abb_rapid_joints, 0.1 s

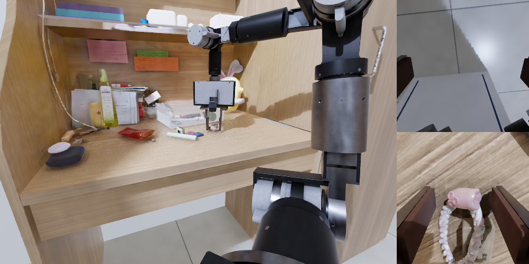R joints 83 81 -99 -84 -8 -87 63, 369 -653 20, 0 0 -100, 95 30 0, 39. L joints -5 101 -61 -111 -132 142 -12, 328 266 -100, 0 6 -100, -71 70 4, 74. Torso joints 68. Base. Head -62 17. Camera 92 -40 215, 47 -83 -31, -87 -49 -1
T_ROB_R: MoveAbsJ [82.6,80.7,-98.8,-84.1,-7.9,-87.1,62.8], vmax, fine, tool0;
T_ROB_R: g_MoveTo 39.1;
T_ROB_L: MoveAbsJ [-5.3,100.9,-60.7,-111.2,-132.1,142.3,-11.8], vmax, fine, tool0;
T_ROB_L: g_MoveTo 74.0;
Set_torso [68.0];
Set_base [0.0,0.0,0.0];
Set_head [-61.9,17.1];

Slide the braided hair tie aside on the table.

T_ROB_R: MoveAbsJ [82.6,80.6,-98.8,-84.4,-8.0,-86.8,62.8], vmax, fine, tool0;
T_ROB_R: g_MoveTo 33.3;
Set_head [-61.8,17.1];
